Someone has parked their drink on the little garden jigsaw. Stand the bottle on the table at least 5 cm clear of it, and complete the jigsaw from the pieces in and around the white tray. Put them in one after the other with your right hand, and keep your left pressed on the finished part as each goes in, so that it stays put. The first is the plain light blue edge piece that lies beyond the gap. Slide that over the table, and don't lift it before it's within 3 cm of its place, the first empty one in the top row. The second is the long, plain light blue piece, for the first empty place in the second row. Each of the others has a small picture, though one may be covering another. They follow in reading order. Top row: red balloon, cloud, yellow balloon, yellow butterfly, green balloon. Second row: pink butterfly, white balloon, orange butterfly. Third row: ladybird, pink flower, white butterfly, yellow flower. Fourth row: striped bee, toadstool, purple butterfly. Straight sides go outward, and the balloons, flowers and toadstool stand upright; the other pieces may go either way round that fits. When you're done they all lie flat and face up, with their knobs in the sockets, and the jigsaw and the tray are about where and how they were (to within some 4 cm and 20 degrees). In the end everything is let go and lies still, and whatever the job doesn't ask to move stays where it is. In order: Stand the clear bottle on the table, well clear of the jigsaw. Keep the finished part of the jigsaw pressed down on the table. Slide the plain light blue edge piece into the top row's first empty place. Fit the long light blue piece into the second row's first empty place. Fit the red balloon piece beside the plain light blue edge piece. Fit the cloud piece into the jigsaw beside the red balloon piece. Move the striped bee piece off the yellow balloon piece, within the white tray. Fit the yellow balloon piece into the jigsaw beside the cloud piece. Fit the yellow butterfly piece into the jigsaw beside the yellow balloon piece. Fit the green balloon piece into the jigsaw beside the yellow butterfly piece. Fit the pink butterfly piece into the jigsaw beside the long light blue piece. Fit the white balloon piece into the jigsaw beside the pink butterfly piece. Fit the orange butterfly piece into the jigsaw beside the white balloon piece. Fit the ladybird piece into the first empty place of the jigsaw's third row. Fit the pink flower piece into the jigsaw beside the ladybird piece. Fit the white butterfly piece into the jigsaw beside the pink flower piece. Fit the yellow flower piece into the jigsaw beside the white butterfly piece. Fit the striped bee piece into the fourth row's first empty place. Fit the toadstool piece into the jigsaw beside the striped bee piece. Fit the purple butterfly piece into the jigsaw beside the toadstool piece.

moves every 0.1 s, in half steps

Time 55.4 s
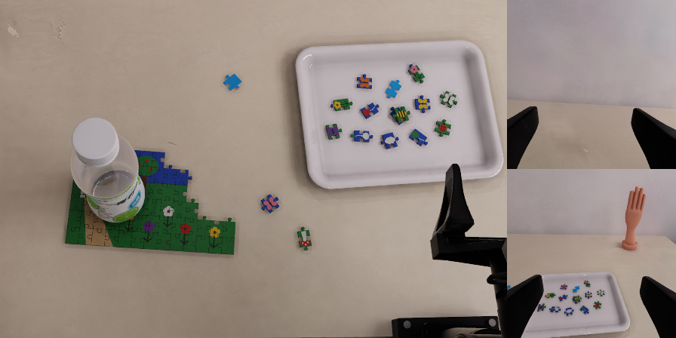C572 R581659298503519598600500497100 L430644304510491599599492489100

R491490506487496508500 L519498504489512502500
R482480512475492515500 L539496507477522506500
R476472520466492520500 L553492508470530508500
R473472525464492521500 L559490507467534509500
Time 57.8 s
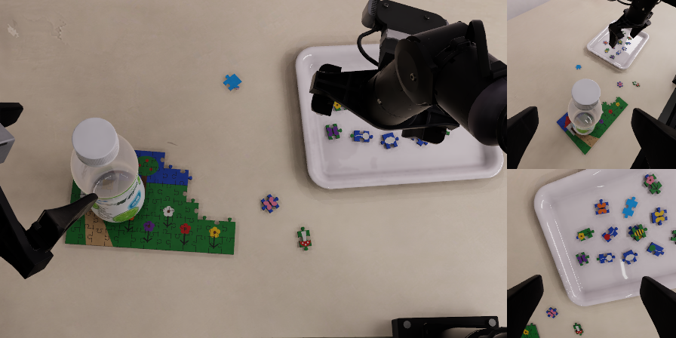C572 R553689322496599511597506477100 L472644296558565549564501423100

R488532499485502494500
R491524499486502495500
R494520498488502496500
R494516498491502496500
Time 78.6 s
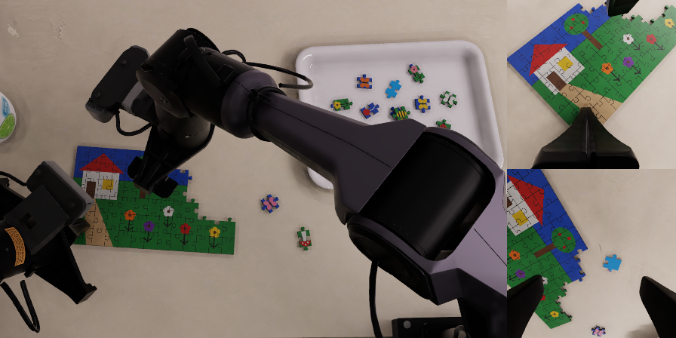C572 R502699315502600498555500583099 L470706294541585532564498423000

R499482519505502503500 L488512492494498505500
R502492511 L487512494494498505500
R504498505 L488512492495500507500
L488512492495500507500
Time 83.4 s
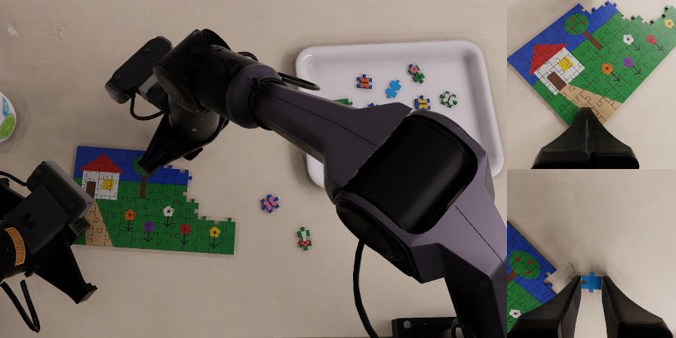C572 R504708320502600499569499573021 L470706294541585532564498423000

R491502489500492500500 L488512492495500507500
R489502488 L488512492494500505500
R485504483 L488512492494500505500
R489504485 L488512492494500505500
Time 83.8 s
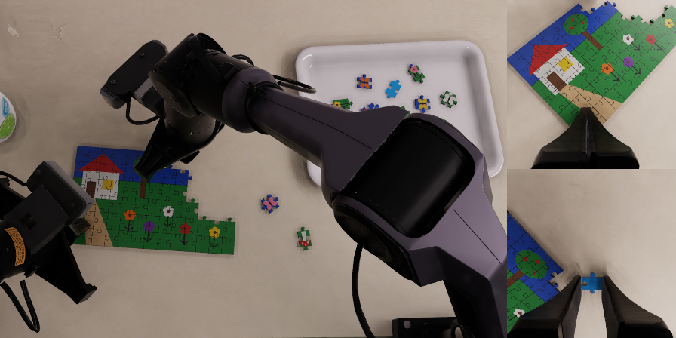C572 R503708319501600500567499574021 L470706294541585532564498423000

R492504487 L488512492494498505500
R496504492 L488512492495498507500
R497504493 L488512492495498507500
R497504493 L488512492495500507500
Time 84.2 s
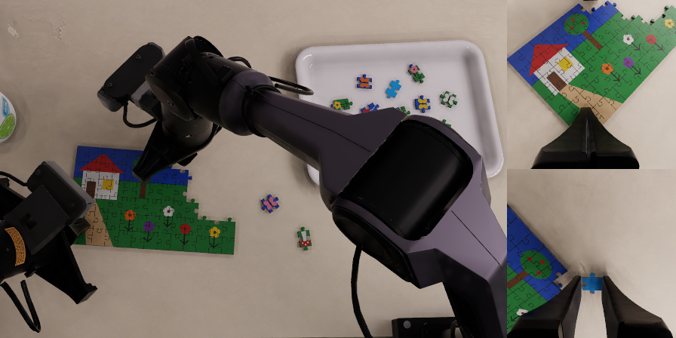C572 R502708318501600500566499575021 L470706294541585532564498423000

R497504493 L488512492494498505500
R499502494 L488512492494498505500
R499502494 L488512492494500505500
R499502494 L488512492494500505500
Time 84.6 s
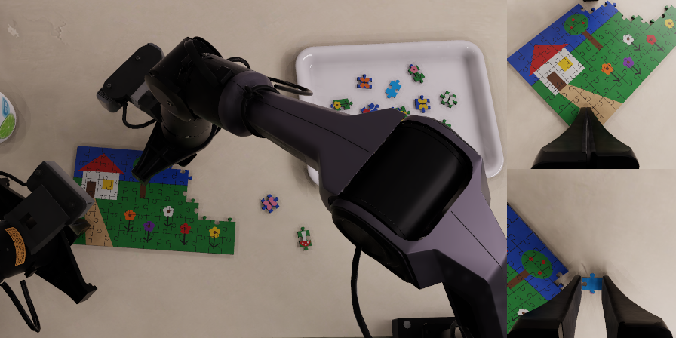C572 R502708318501600500566499575021 L470706294541585532564498423000

R501502496 L488512492494500505500
L488512492495498507500
L488512492495498507500
L488512492495498507500
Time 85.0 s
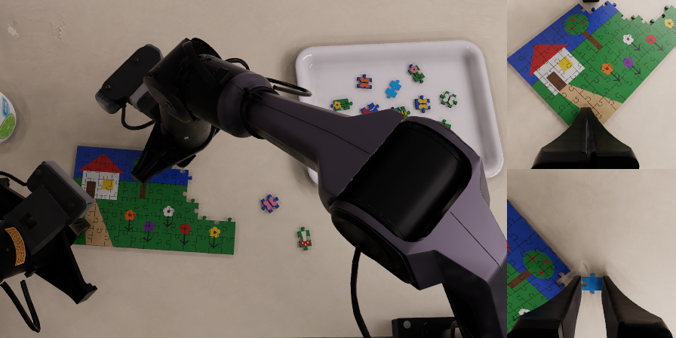C572 R502708318501600500566499575021 L470706294541585532564498423000

L488512492494498505500
L488512492494500505500
L488512492494500505500
L488512492495500507500
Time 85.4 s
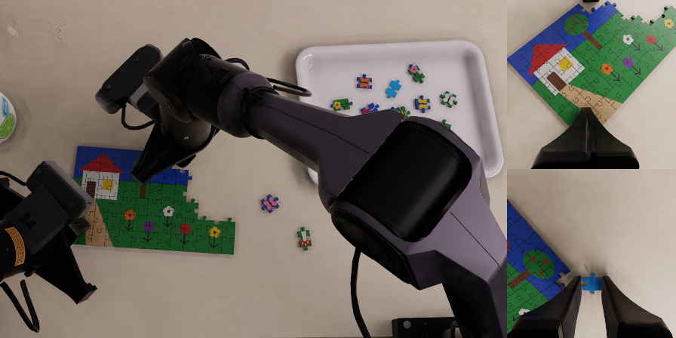C572 R502708318501600500566499575021 L470706294541585532564498423000

L488512492495498507500
L488512492495498507500
L488512492494498505500
L488512492494498505500
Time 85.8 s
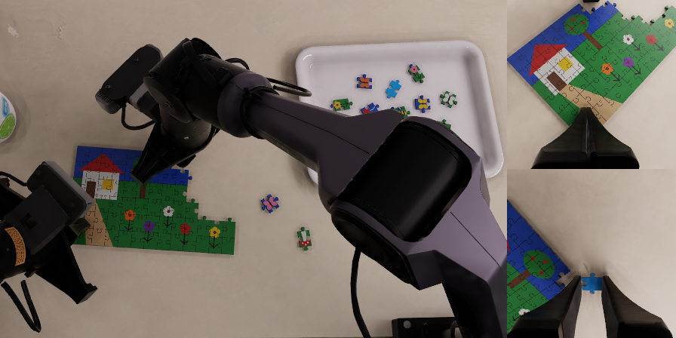C572 R502708318501600500566499575021 L470706294541585532564498423000

L488512492494498505500
R501502498500502500495 L488512492494500505500
R501502498500502500495 L488512492494500505500
L488512492494500505500
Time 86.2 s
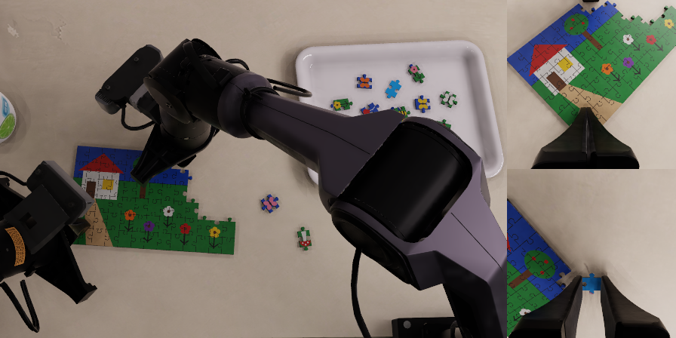C572 R502708318501600500566499575019 L470706294541585532564498423000

L488512492495500507500
L488512492495498507500
R502488501 L488512492495498507500
R502474501 L487512491495498507500
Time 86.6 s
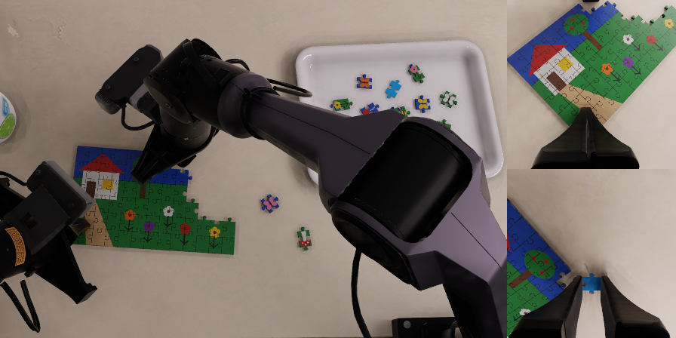C572 R502708318501600500566499575019 L470706294541585532564498423000

R497472498501486498500 L488512492494498505500
R491470496501474498500 L488512492494498505500
R475470495503462499500 L488512492494500505500
R461470497505456503500 L487512491494500505500
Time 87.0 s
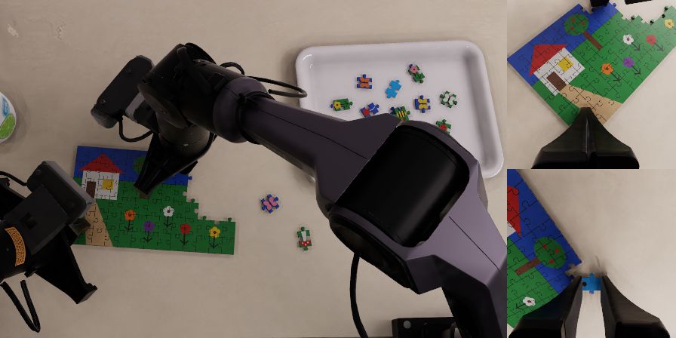C572 R502707315504600498556500583019 L470706294541585532564498423000

R454470500505458506500 L488512492494500505500
R454474503505464506500 L488512492495498507500
R460476501505470503500 L488512492495498507500
R471478507505480503500 L487512491495498507500
